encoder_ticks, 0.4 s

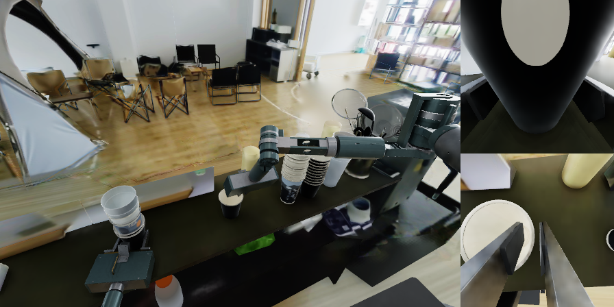R joints -8 60 1 -94 55 74 68, 607 -247 97, 50 1 -86, 1 -100 -1, 18. L joints -82 -86 138 -91 98 34 -98, 594 125 32, 97 -25 -7, -25 -97 0, 70. Torso joints 276. Base. Head -20 35. Camera 99 -19 654, 77 -28 -58, -33 -94 1
1956,2726,2055,983,2675,2888,2820,18,1112,1074,3617,1018,3158,2434,932,70,276,0,0,2048,1818,2451

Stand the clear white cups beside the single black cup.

1970,2726,2061,979,2689,2901,2815,23,1112,1074,3617,1018,3158,2434,932,67,276,0,0,2048,1819,2450
